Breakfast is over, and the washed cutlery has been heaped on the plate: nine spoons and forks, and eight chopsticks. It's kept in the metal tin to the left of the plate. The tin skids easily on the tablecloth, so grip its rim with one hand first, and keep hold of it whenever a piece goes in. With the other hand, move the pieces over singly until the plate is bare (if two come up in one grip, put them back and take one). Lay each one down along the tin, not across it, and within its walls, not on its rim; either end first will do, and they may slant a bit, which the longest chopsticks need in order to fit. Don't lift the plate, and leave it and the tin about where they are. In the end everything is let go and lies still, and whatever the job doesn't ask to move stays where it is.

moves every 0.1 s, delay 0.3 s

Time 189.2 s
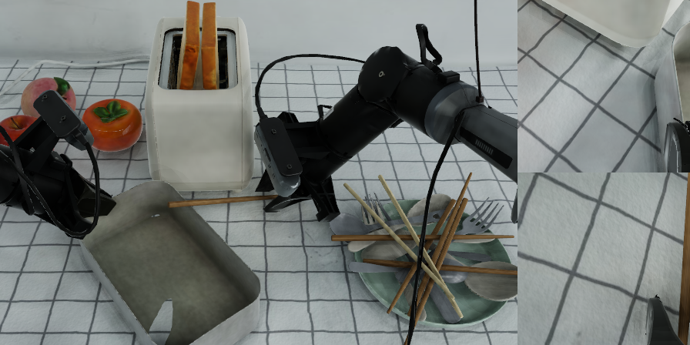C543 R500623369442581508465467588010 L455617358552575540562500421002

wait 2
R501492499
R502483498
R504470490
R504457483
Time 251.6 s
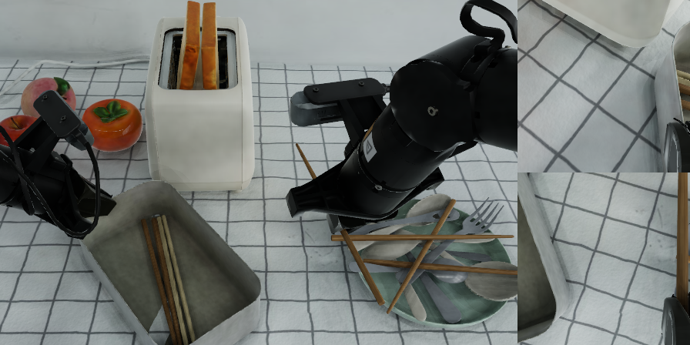C543 R510600340482592535594505533005 L455617358552575541562500421002

R425509494498500501495
R445513495
R463517496499501500495
R482523498
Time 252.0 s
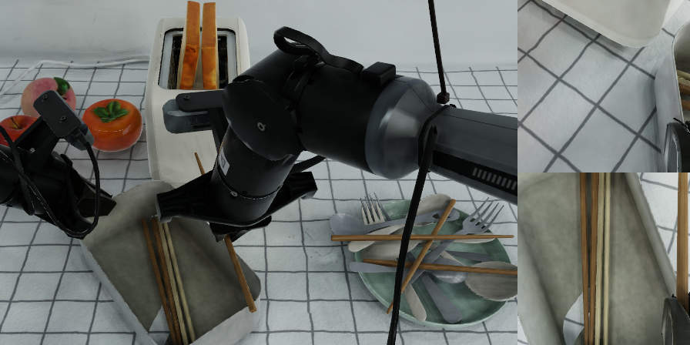C543 R482604339479592532594509534005 L455617358552575541562500421002

R492527499
R497528501
R497530502
R498530502
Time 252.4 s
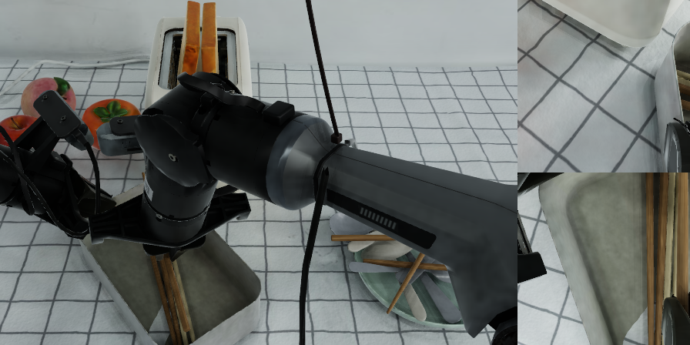C543 R473611337480593530594510533005 L455617358552575541562500421002

R498529502
R498519502
R498510502
R499503501
